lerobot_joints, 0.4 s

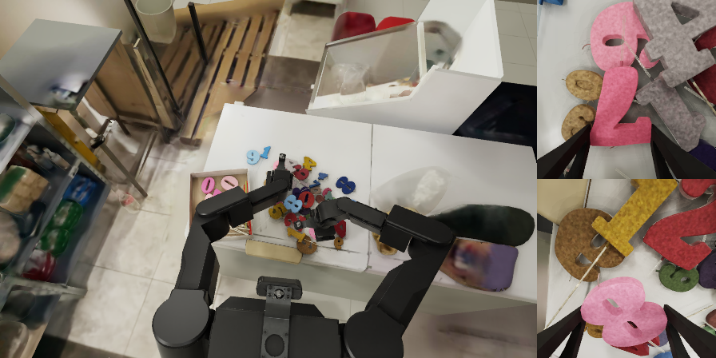R joints -72 38 96 -96 -62 41 70, 375 -151 54, -2 1 -100, 97 24 -2, 73. L joints 62 -4 -80 60 66 55 -62, 578 16 20, 34 6 -94, -2 -100 -7, 57. Camera 6 22 1140, 46 3 -89, 8 -100 1
{"right_j1.pos": -72.2, "right_j2.pos": 37.8, "right_j3.pos": 95.6, "right_j4.pos": -96.5, "right_j5.pos": -61.9, "right_j6.pos": 41.3, "right_j7.pos": 70.3, "right_grip.pos": 73, "left_j1.pos": 61.6, "left_j2.pos": -3.8, "left_j3.pos": -80.1, "left_j4.pos": 59.8, "left_j5.pos": 65.8, "left_j6.pos": 55.0, "left_j7.pos": -62.1, "left_grip.pos": 57}

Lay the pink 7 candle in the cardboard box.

{"right_j1.pos": -72.2, "right_j2.pos": 37.8, "right_j3.pos": 95.6, "right_j4.pos": -96.5, "right_j5.pos": -61.9, "right_j6.pos": 41.3, "right_j7.pos": 70.3, "right_grip.pos": 66, "left_j1.pos": 65.4, "left_j2.pos": -5.3, "left_j3.pos": -81.2, "left_j4.pos": 64.5, "left_j5.pos": 65.4, "left_j6.pos": 56.8, "left_j7.pos": -65.7, "left_grip.pos": 50}
